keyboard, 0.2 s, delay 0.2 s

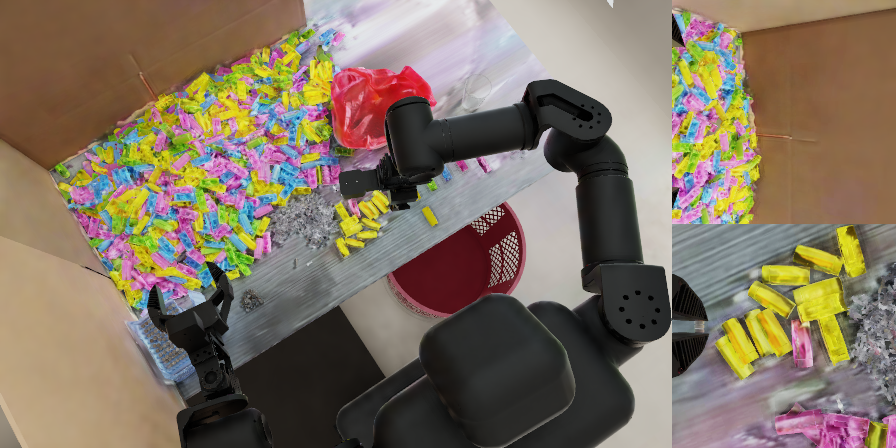R 123 1268 390, 0 100 -1, -17 1 99, 9. L -285 1074 202, -40 30 87, 91 -2 42, 94. Camera 1326, -1 97 26, 100 1 0

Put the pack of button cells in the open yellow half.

R> d17 f2 w13 q5 x7
